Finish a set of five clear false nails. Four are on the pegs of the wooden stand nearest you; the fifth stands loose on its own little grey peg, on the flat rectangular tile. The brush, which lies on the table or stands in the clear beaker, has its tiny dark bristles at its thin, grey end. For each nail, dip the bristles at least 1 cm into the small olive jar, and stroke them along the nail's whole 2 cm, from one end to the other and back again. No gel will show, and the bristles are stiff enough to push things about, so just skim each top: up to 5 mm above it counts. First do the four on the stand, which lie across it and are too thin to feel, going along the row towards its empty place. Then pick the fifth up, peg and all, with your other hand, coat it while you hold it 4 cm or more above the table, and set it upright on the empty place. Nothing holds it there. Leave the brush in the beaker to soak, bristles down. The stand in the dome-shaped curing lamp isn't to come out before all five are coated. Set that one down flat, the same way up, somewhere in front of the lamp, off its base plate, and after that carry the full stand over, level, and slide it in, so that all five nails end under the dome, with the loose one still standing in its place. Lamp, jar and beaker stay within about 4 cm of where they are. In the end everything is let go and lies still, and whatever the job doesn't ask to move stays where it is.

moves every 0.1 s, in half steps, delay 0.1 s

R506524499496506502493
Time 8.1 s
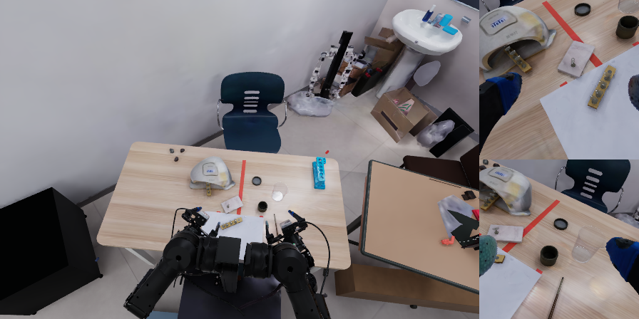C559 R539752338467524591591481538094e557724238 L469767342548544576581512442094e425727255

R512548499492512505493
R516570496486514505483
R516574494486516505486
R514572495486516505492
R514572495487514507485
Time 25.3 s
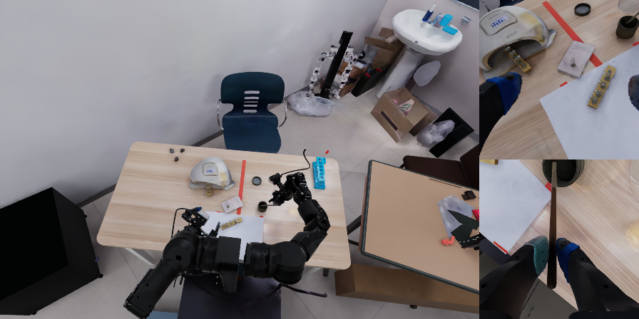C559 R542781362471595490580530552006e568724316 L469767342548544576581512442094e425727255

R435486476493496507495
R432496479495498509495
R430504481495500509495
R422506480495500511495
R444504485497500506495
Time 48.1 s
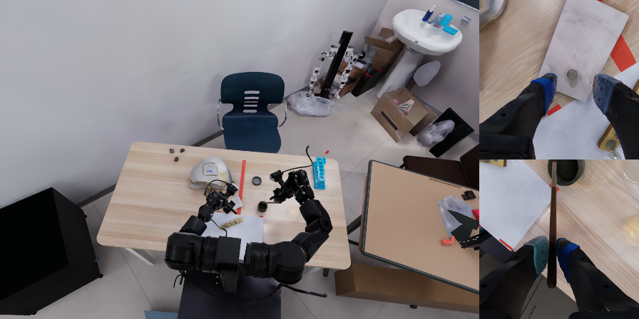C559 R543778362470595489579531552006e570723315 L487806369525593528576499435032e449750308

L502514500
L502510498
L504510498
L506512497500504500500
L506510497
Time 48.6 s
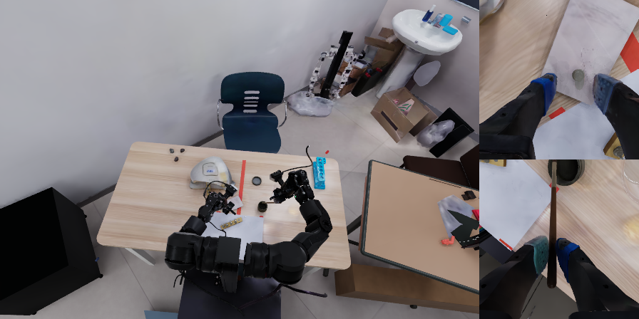C559 R543778362470595489579531552006e570723315 L486810369524593528576500435032e449750308

L506504499500502500495
L508500499500502500495
L508500499500502500492
L506500499500502500492
L506500497500502500492
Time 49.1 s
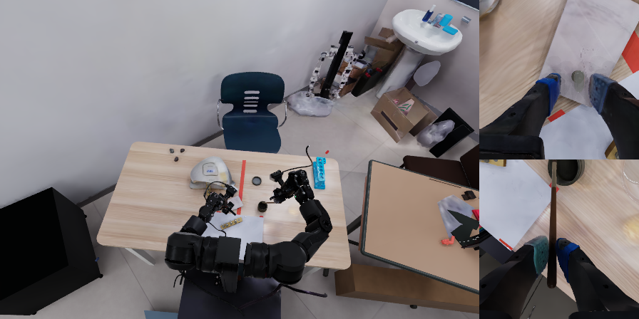C559 R543778362470595489579531552006e570723315 L486810369524593527576500435022e450750309

L506498497500502498492
L506498497500502498492
L504500500500502500493
L504500498500500500494
L504498500500500500495
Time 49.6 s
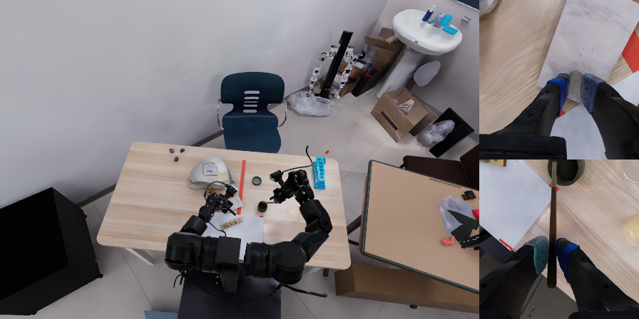C559 R543778362470595489579531552006e570723315 L486810369524593527575500434008e450750309

L506498499500502498495
L506500497500502498495
L504498500500500500495
L504500500500500500506
L504500500
L506498497
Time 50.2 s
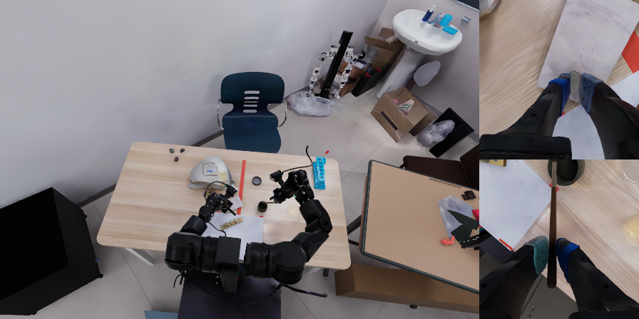C559 R543778362470595489579531552006e570723315 L486810369524593527575500434008e449750309

L504498498
L506498499
L504500500
L504500498
L506498497
L506498497
L504500500
L504500500
L506498497
L506500497
L504500500
L506498497
L506498497
L506498499
L504500500
L506500497
L506498497
L506498499
L504500500
L506498499
L506498497
L506498497
L498476498500498500500
L492454497498496500500
R500524498 L495436494504506498500
R500550496 L495434488506516499500
R499556492 L502458480510530499500
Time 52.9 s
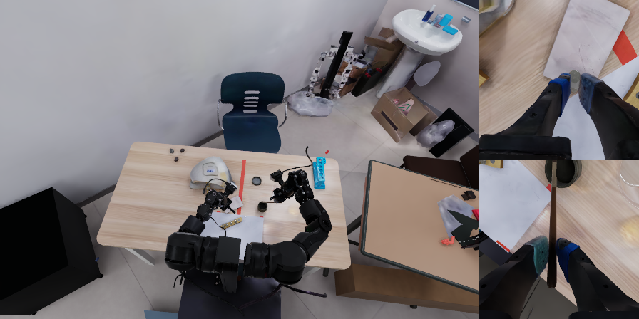C559 R543782363471595491579530553006e569724315 L485800368524593527573501432008e446750307

R499552492 L506482475514538499500
R500532496 L499498466510540503500
R500520496 L497500468510538503500
R502480502 L497496472512536501500
R501444506500502500495 L495498470510536501500
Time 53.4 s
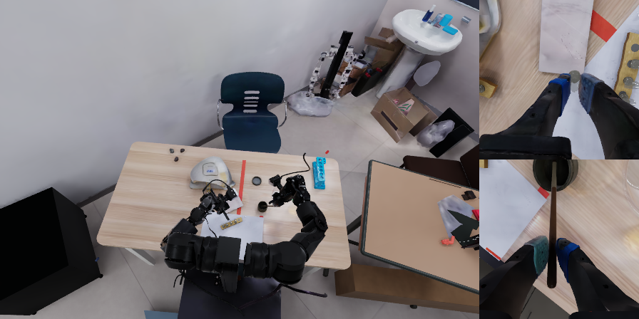C559 R543788361471595488579531553006e568726315 L484797363533590528548509413008e438748304

R499448508 L498498478506524501500
R489454495507496507495 L498498480508524501500e464480504
R475456472505490514495 L501498474510534499500e456472506
R460472462512482521496 L493498471510538503500
R448492459517478526495e530502459 L497494474512538501500
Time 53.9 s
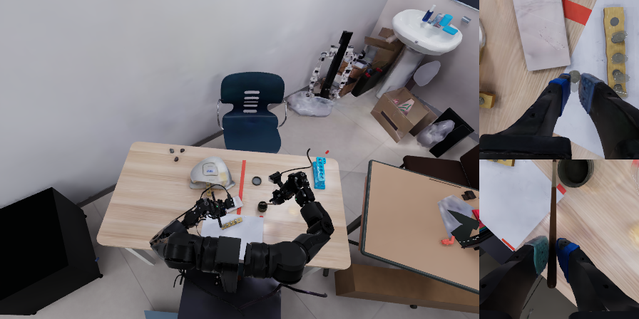C559 R539776359464593492574534559006e572724311 L483797357539589524523516404008e429743304

R445504449517474528495e526504457 L500494476512538501500
R449506447516474524495 L498494476512536501500e465466515
R446506445515474527495 L500496480508528501500e468464521
R449502453515478525495 L497496488506520501500
R469500469510486515495 L503496494504510500500
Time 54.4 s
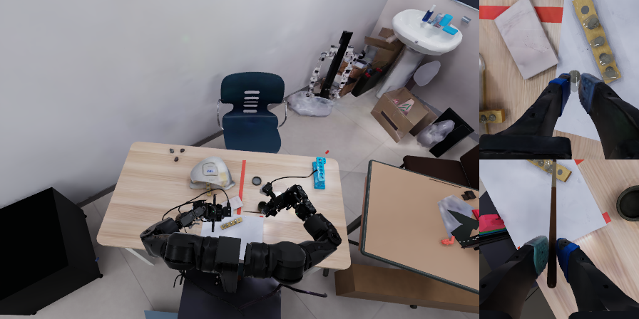C559 R525778347444583495550539577006e577726303 L483796353545587521498524403008e422737306

R470500483503492510496 L502498496
R467502491503496506495 L504498498e492484517
R465502491501496506495 L502498498e490480519
R471500491
R480500496500498500495 L504496500
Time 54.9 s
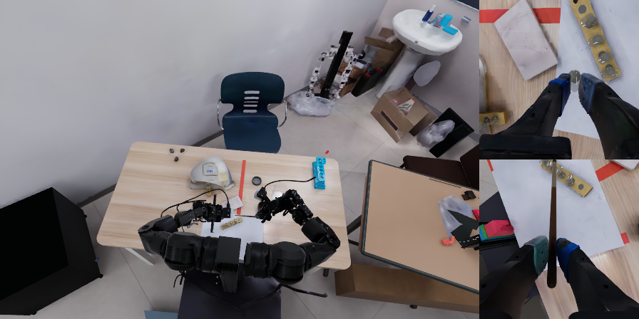C559 R518779344440580494544539580006e576728301 L482797353544587521496525403008e421734308

R482498502e486514503 L506496497
R482496502502496500495e486514505 L506496497
R484496506 L506496497e495486515
R486498503500500498495 L504498498e496484517
R488498501
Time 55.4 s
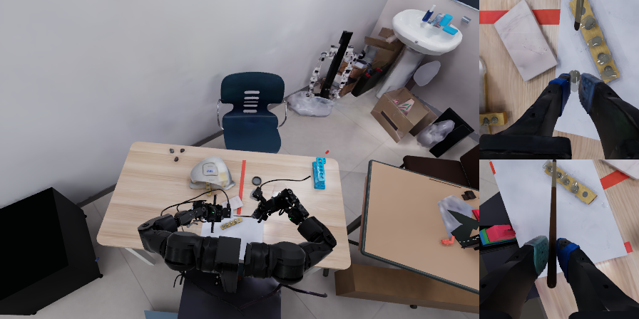C559 R515779345442581493544539581006e573730302 L483796352545587521496525403008e420733309

R490500501 L504498500
R490498501 L504498500
R492498501 L504498500
L504498498
L504498498
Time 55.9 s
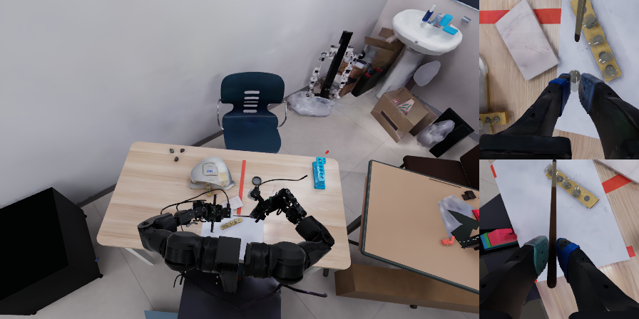C559 R513779345442581493544539581006e572731303 L483796352545587521496525403008e420732310

L504498498
L504498498
L504498498
hold
L504498498
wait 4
R496500500
R490502503498498500495
R484498502
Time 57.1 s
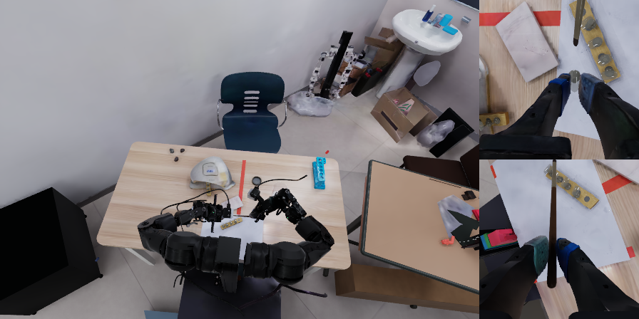C559 R512779345442581492543539582006e572731304 L483796352545587521496525403008e420732310

R484498502500498498495
R488500501
R486500501
R488502503500500498495
R486502503
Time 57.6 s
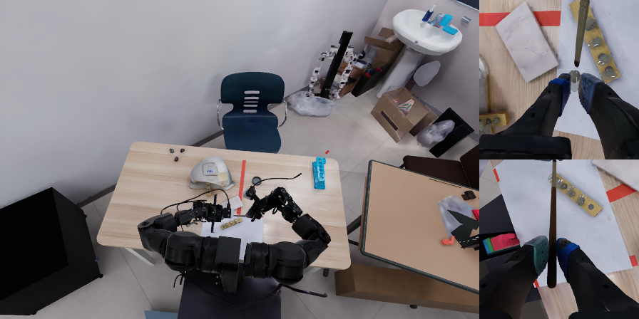C559 R508779345443582491543538582006e569732306 L483796352545587521496525403008e420732310

R484502504500498498495
R486506503
R488506505498500498495
R488504505
R490504505500500498495
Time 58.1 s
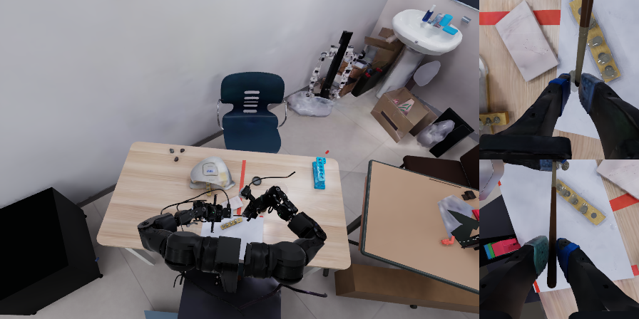C559 R504779346444582490541538583006e567733308 L483796352545587521496525403008e420732310

R492504503
R492504503498500496495
R494502503
R496502504
R500502504
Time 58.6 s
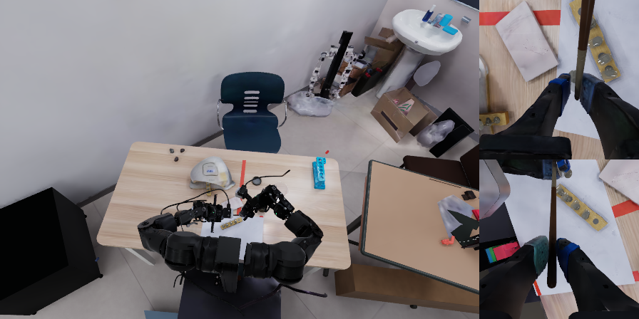C559 R502779346445583489541538583006e565734310 L483796352545587521496525403008e420732310

R500502502
R502504502
R502504502
R502504502
R502502500
hold
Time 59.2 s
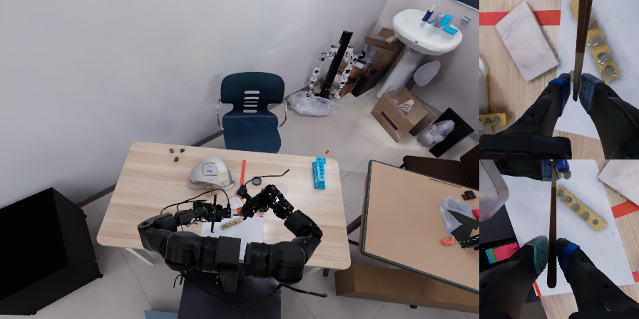C559 R501779347445583489542538583006e565734310 L483796352545587521496525403008e420732310

hold
R504502502
R504502502
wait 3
R506500497500500502495
R510500495501500506495
R516500496
R518500496500502502495
R518500494
R520500494500502502496
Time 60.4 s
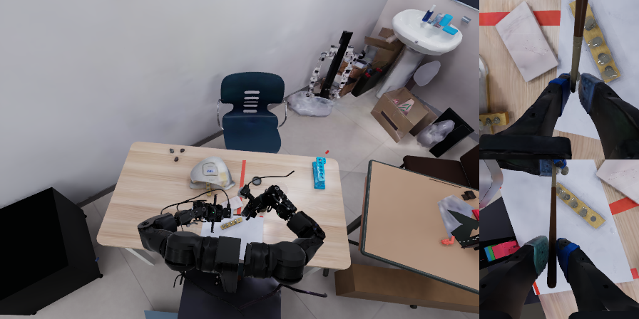C559 R505779346443582490541539583006e567733308 L483796352545587521496525403008e420732311

R520500494500502504496 Le497492508
R520500496 Le497492508
R522498496500502502495 L496500502
R522496496502504502495 L496500502
R542490498504502500495
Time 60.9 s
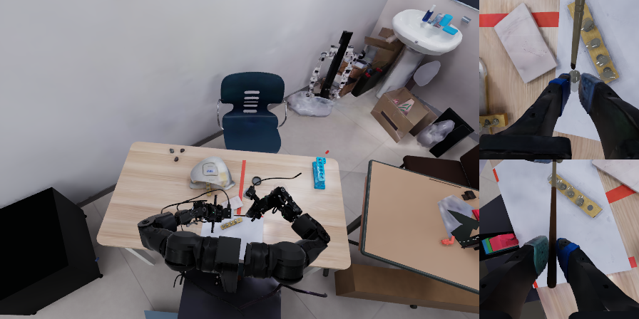C559 R510779346442581492543538582006e571731305 L483796352545587520495525403008e420732311

R557482502506498495495
R570482515508496481495 L506504503496490500500
R568482521511494469495 L519506504490480501500
R540484518510496479495 L518506502492484501500
R540484518510494479495 L526504501490480499500
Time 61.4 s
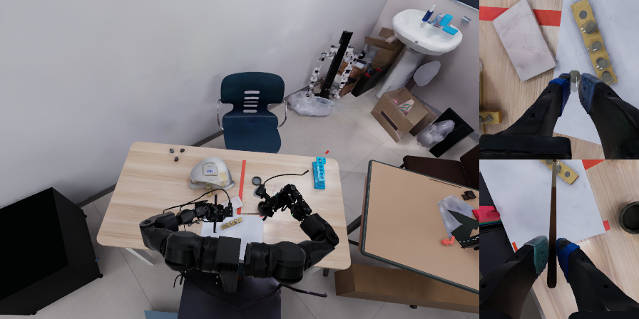C559 R525775349455589496545527585006e576726304 L486796352544588521504521402008e422733312

R555480523513490471495 L530508503484470502500
R540482520510494479495e515464513 L528504499490480501500
R538482518510494481495e515460513 L530506499488478501500
R554482521511492473495 L532510499482468502500
R538486516508496481495 L532504499488480499500
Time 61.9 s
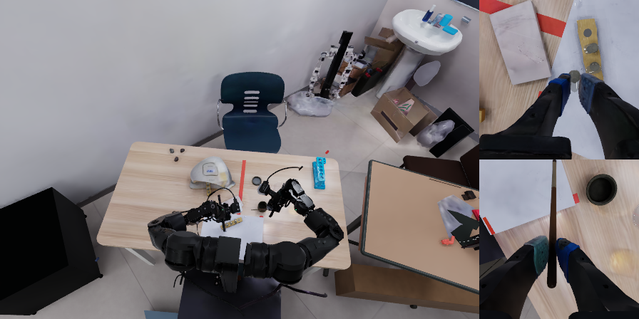C559 R537772354476597502545509589006e578720307 L492798353537591520527510404008e429738314

R521490510505496487495 L528504501490480501500
R523492508505496485496e507472507 L531504507486470503500
R515492509505496491495e509472507 L538514502486474499500
R508496501 L526524497490482499500
L512530497492486503500
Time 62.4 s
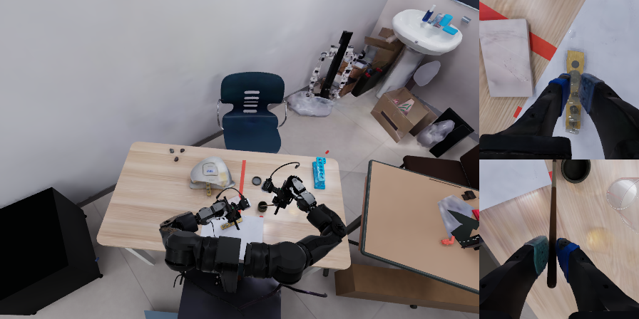C559 R542770356484599505543503590006e579715308 L499800353533592518544502410008e437743315

L508522495494492501500
L506518495
L500518498
L502518496
L502520496
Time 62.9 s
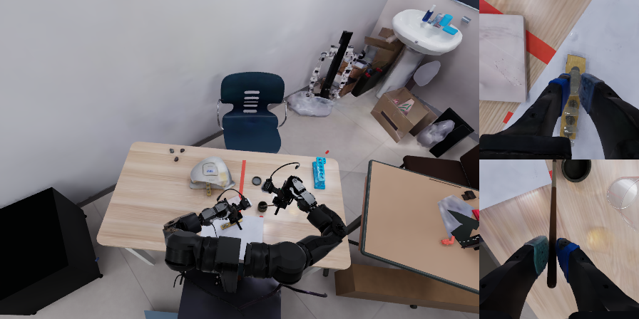C559 R542770355484599505543503590006e579715308 L500804353533593518548500412008e440744315

L501520494
L501518494
L501512494
L501506494
L502504496
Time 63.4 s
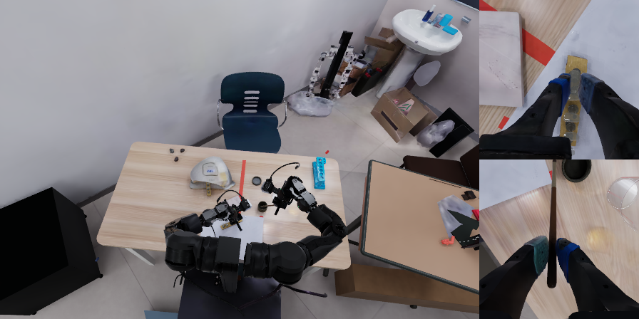C559 R542770355484599505543503590006e580715308 L500807353533593517548500412008e441745315

L502504496
L502504496
L502504496
L502504496
L502502496
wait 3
L502504502499502506500
L505506506497502510500
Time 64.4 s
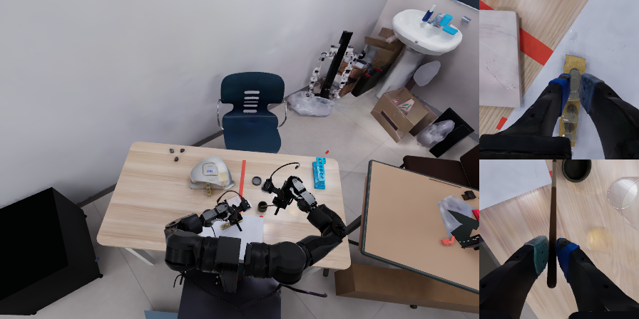C559 R542770355484599505543503590006e580715308 L500808352531594516548499412008e442745315

L504508504497502506500
L500508504
L498510498
L500508500
L500506502
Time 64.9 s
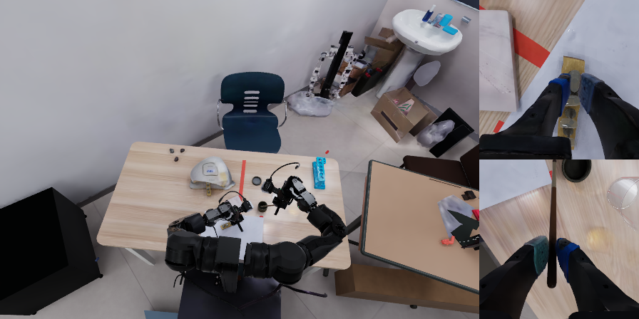C559 R542770355484599505543503590006e580715308 L501809352529595515547499412008e444745316

L498506502
L500504500
hold
hold
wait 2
L500502500500500500514
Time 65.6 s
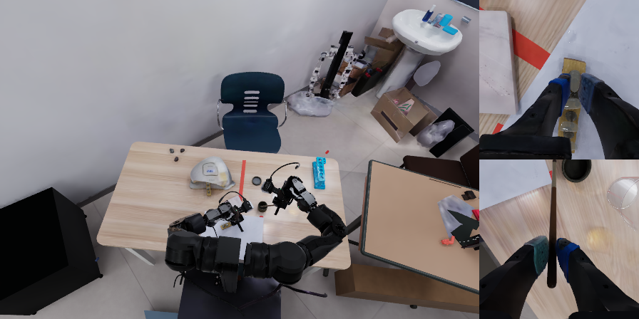C559 R542770355484599505543503590006e580715308 L501810352529595515547500412008e444745316

L500502500500500500507
hold
hold
hold
hold
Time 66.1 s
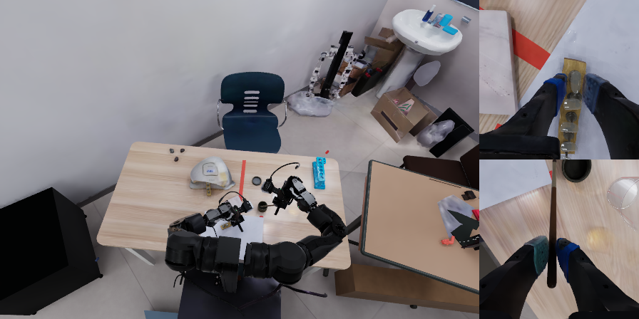C559 R542770355484599505543503590006e580715308 L501811352529595515547500412015e444745316

hold
L500500500500500500509
L500500500500500500509
L500500500500500500505
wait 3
L497488508500498500500
L493478515502496500500
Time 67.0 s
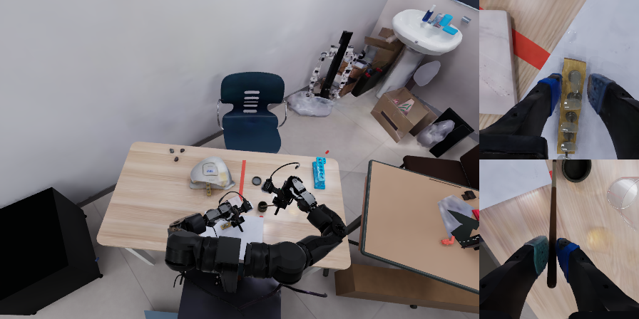C559 R542770355484599505543503590006e579715308 L501811352528595515547500412023e444745316

R498494504503500492496 L497456512
R497490508507498485495 L497438510
R497484512510492477495 L491436511506490495500
R499480514511490471495 L479444512508480495500
R502478516513490467496 L466468519514472495500
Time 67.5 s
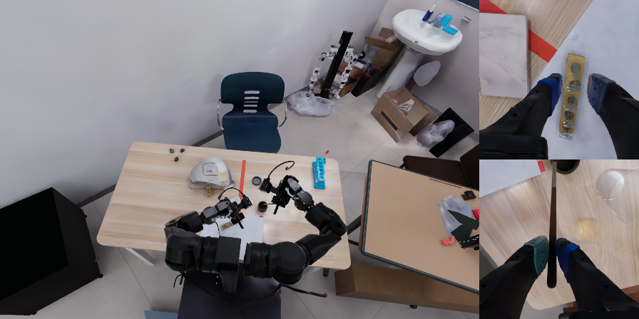C559 R543767358500599511540490591006e578714310 L499799354528594520554502416023e440744315

R503478514515490466495 L462488526517466492500
R508480517517490470495e492480519 L456498526515464492506
R516480523518488474495 L456498526515464492506
R533488533510492481495 L462498524513468493506
R548496539503498486495 L468498517511474493500
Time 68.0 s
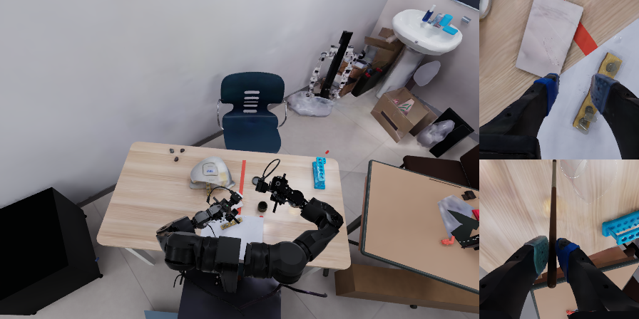C559 R548762363523594524527470591006e576711315 L490798359526588539576507435030e434744309

R556502543501504486495 L470496517512476495500
R552504537499504492495 L464496522514472495500
R547508530 L458496526515466492500
R532504517 L454500525513462493500
R515502505 L458504520511462493500e510516461
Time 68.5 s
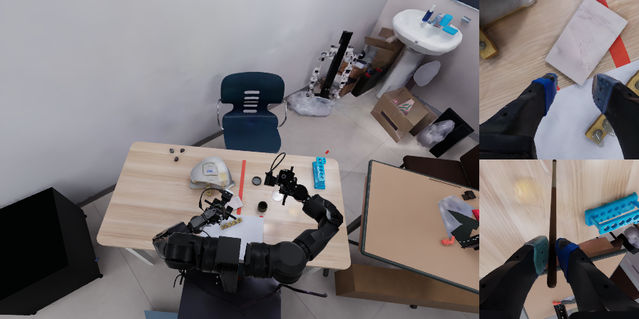C559 R559763371528593524526468591006e576710315 L481798364519581555591507458031e432746303

L458504522513462493507e518520458
L458504520513462491507
L454502523513462493506
L452502525513462493500
L456504522513464493500e537520466
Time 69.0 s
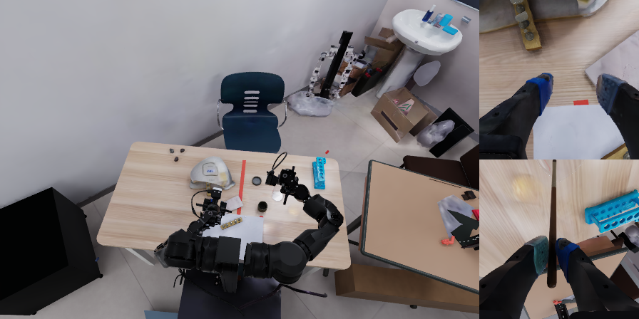C559 R559763371528593524527468591006e576710315 L471798370504572569599505490040e436749295

L456504520513464493500e547522465
L464514526509470491500
L471518533508478495500
L477516532506484497500
L485508532506488497500e535508509
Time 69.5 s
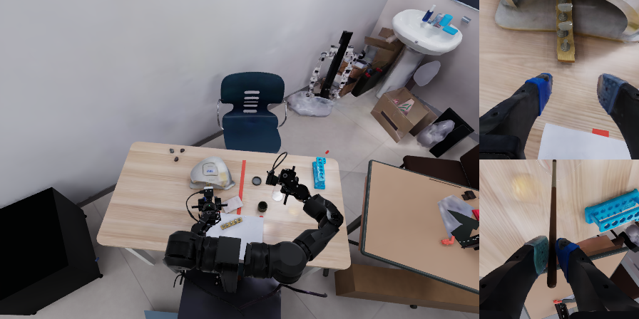C559 R559763371528593524527468591006e576710315 L464801376491566575599500512040e444752292

L488510523504494498500e533506507
L494512517
L491510515
L496508517
L498508516
